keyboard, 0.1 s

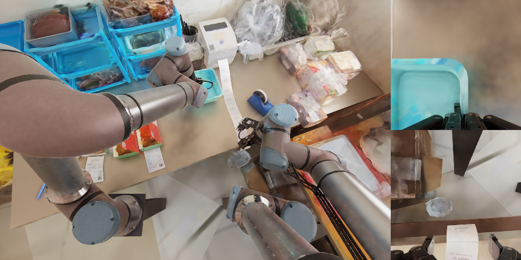R 271 731 217, 0 100 0, -96 0 -28, 77. L -1 716 494, 20 98 5, -94 21 -27, 4. Camera 777, 1 93 37, 100 -2 0

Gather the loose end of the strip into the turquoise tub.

L> x4
